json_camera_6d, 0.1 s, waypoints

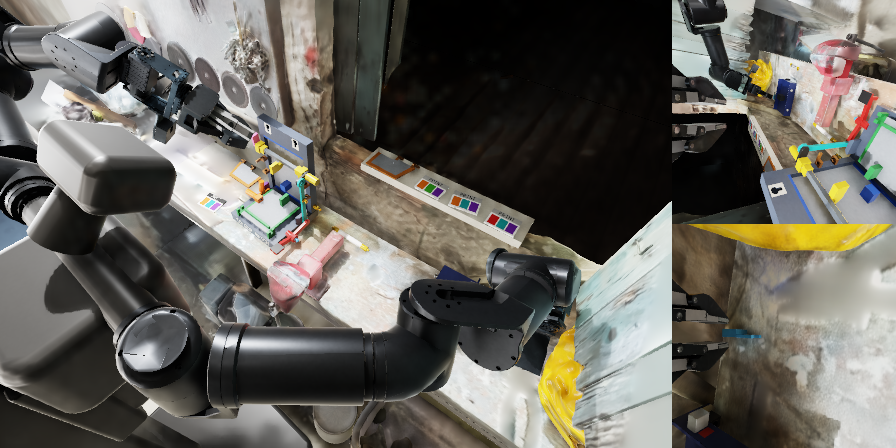R 420 212 827, 16 36 92, -89 -36 29, 20. L -189 -178 738, 82 48 30, 21 -75 62, 20. Camera 824, 0 -64 -77
{"right": {"position": [0.420, 0.212, 0.827], "rotation": [-0.434, 0.861, -0.266, -0.887, -0.356, 0.294], "gripper": 0.020}, "left": {"position": [-0.189, -0.178, 0.738], "rotation": [-0.528, 0.446, 0.723, 0.214, -0.754, 0.621], "gripper": 0.020}}

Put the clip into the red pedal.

{"right": {"position": [0.420, 0.214, 0.831], "rotation": [-0.435, 0.861, -0.265, -0.887, -0.359, 0.292], "gripper": 0.022}, "left": {"position": [-0.190, -0.178, 0.737], "rotation": [-0.528, 0.446, 0.723, 0.214, -0.754, 0.621], "gripper": 0.021}}
